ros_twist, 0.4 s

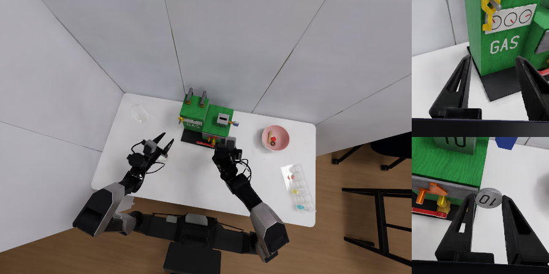R 439 -95 191, 82 -2 -57, 4 -100 9, 27. L 419 195 189, 89 -42 -16, -43 -90 0, 49. Camera 235 -16 952, 27 4 -96, 16 -99 0

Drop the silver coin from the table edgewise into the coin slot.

right_twist: {linear: {x: 0.106, y: 0.071, z: 0.087}, angular: {x: 0.12, y: -0.65, z: -0.15}}
right_gripper: {position: 0.015}
left_twist: {linear: {x: 0.000, y: 0.000, z: 0.000}, angular: {x: 0.00, y: 0.00, z: 0.00}}
left_gripper: {position: 0.050}
